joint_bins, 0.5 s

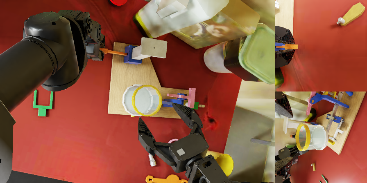R joints 56 -153 -41 -133 56 12 42, 426 28 194, 57 43 -70, -61 79 -1, 92. L joints -90 38 -122 -68 -120 -12 40, 554 165 35, 10 -49 -87, 98 20 0, 11. Camera 366 336 868, 12 -35 -93, 28 -89 37

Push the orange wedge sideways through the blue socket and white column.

128 128 128 128 128 128 128 255 128 126 129 129 129 127 127 0
